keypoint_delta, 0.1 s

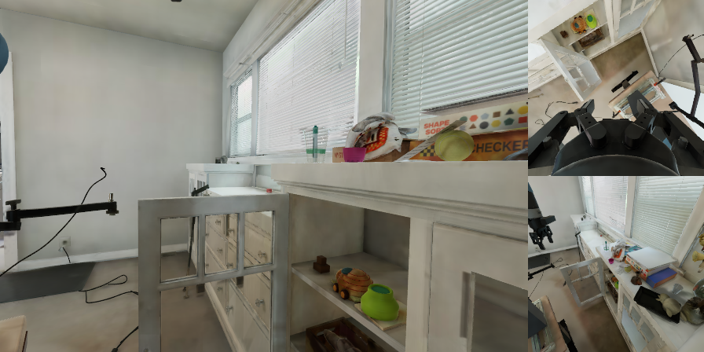R -167 -309 437, -2 100 0, -3 0 -100, 85. Camera -11, 0 4 100, 100 -1 0

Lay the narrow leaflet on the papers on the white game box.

R507503502505499500501499500
